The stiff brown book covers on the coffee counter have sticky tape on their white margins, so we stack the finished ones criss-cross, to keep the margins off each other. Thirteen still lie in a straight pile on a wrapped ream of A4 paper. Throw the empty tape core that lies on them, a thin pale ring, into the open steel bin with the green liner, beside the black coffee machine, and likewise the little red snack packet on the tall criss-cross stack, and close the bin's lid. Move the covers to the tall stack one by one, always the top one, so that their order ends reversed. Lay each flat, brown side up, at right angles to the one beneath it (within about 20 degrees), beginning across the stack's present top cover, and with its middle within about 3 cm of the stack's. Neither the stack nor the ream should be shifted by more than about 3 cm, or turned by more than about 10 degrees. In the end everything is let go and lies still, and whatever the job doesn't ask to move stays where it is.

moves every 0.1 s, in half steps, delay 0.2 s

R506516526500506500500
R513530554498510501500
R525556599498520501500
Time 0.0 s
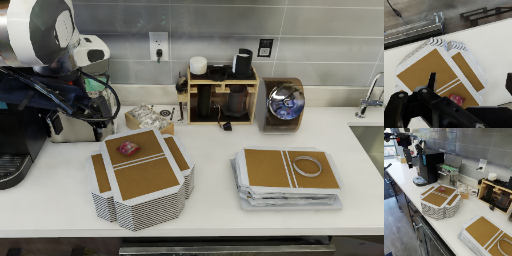C538 R442614383502600503403501523088e444548262

R537574636497526503500
R544586663496532501500
R547592679494534502500
R549592685496534501500
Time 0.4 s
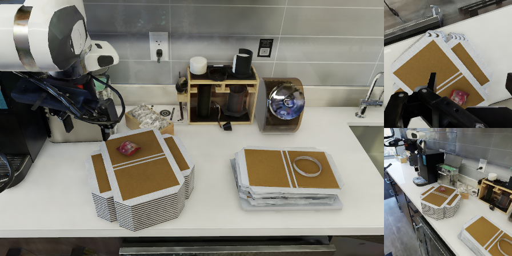C538 R444622394501600503405500530088e444546272

R548592686494534499500
R543600662496530498500
R537606638496526498500
R526604598499518498500
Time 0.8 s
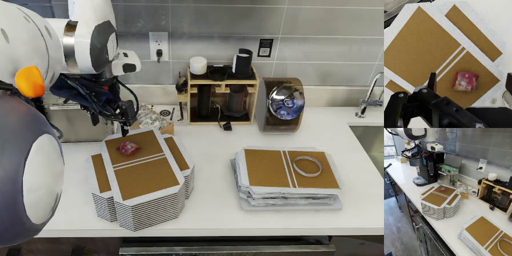C538 R450637417499600501411499545088e447548297

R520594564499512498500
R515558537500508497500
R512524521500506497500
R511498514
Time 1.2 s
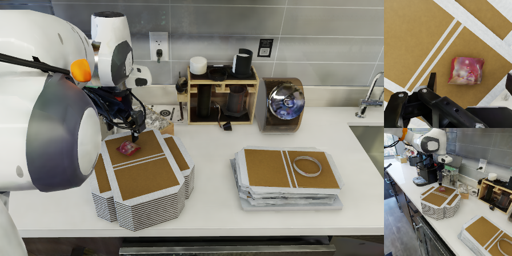C538 R452654430499600499415499552088e449554314

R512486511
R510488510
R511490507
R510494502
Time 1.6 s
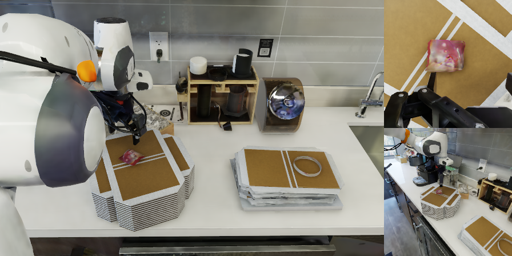C538 R452656432499600499415499553088e449555317

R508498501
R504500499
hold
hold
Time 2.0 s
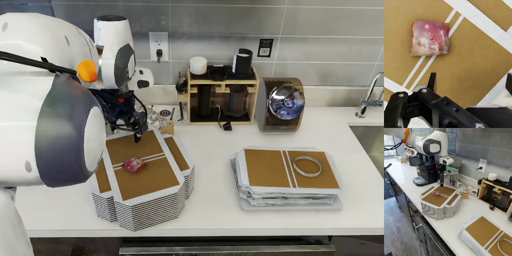C538 R454655433500600500416500554088e449555317

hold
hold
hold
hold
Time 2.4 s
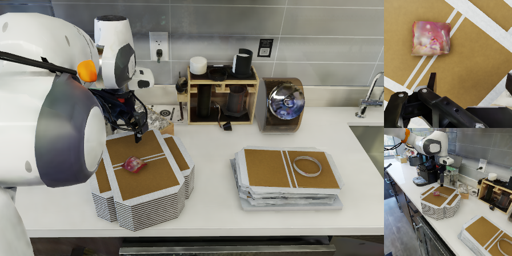C538 R454655433500600500416500554088e449555317

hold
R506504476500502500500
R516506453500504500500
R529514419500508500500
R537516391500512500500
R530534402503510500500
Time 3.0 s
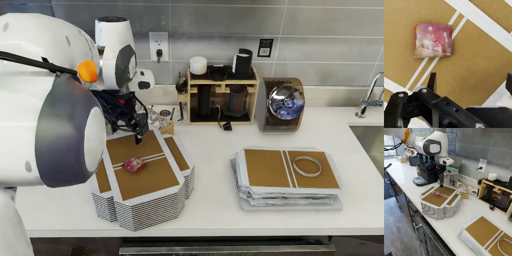C538 R455656431500600498416501555088e449555316

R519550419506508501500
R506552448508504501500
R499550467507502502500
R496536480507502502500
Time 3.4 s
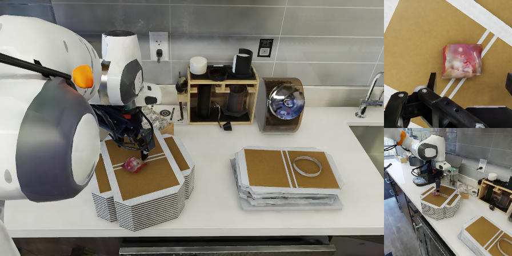C538 R460661420501600497419502558088e450552310

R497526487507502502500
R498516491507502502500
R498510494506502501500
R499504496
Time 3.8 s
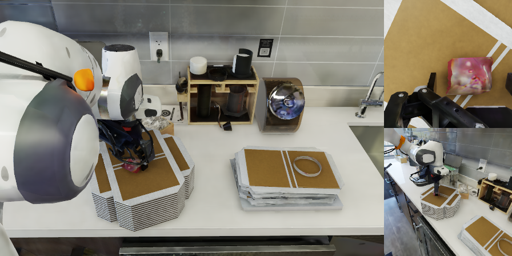C538 R460667417501600497419502558088e450552310

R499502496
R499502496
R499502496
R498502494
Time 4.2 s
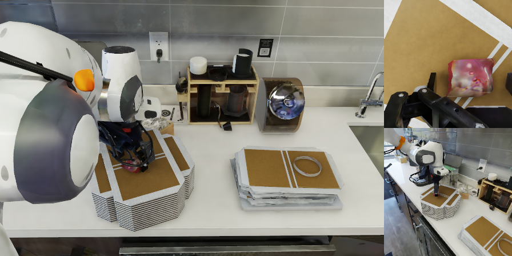C538 R460667417501600498419502559088e450552310

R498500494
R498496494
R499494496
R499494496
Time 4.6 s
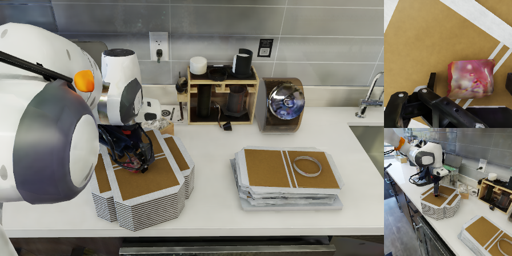C538 R460668417501600499419501559088e449552309

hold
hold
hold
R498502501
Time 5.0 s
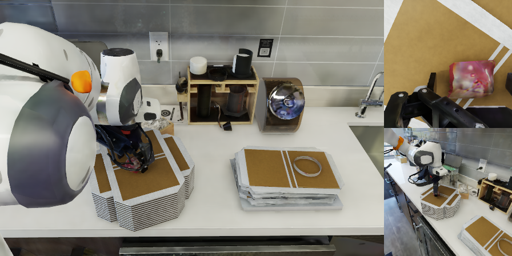C538 R460667416501600500419501559088e449551308

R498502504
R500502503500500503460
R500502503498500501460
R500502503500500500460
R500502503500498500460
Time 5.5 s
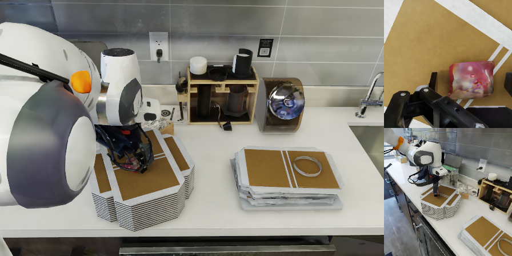C538 R460667416500600500420500560080e449551308

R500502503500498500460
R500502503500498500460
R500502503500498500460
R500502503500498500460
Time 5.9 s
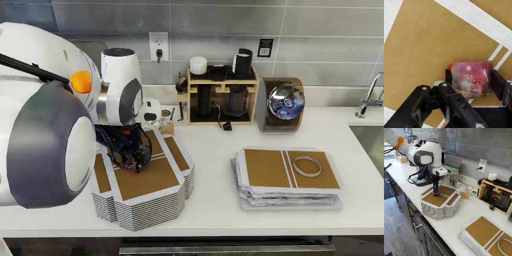C538 R460667416500600500420500560053e449551308

R500502503500498500460
hold
hold
hold
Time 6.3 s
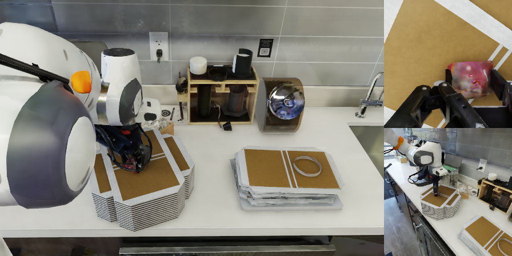C538 R460667416500600500420500560053e449551308

hold
R500476503
R500450503
R497408505
R493374504500498500490
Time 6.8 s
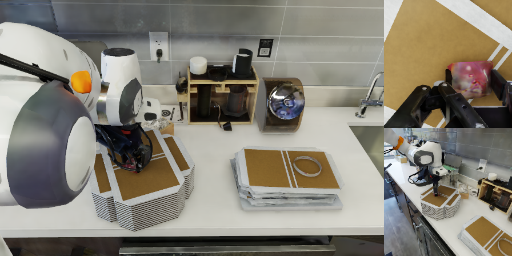C538 R460667417500600500419500559053e449551307

R464358522510488497490
R438358541519478495490
R401386566529466491490
R383414584535460489490
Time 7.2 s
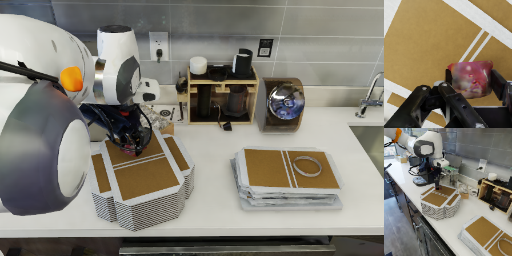C538 R458652422501600504418498557053e448550305

R377436602541454487490
R379448611544452484490
R382452618546452483490
R382454624546452483490
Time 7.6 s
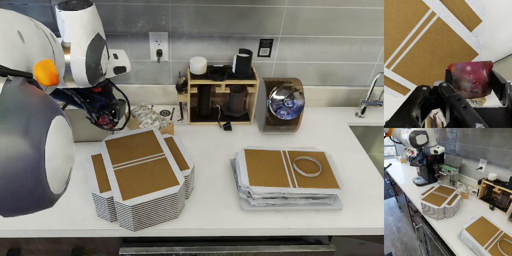C538 R440639435501597524408492538053e445549302

R382452627546452483490
R379452629546452483490
R388458632541456484490
R395466634538460487490
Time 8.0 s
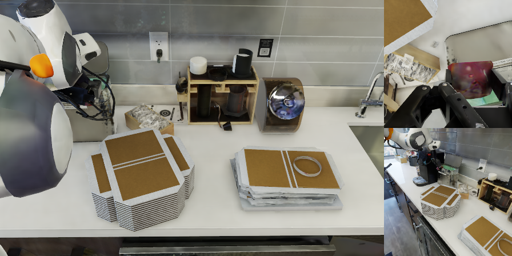C538 R420632452499588547401492512053e443551308

R425486629528470490490
R448502626519480492490
R473514618511488494490
R484516612506494495490
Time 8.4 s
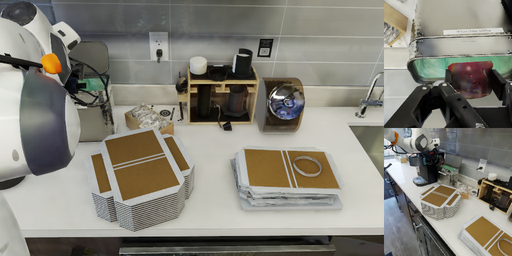C538 R406629469493579561400497492053e441556319

R489516603505496496490
R491516593
R494508565
R495498541
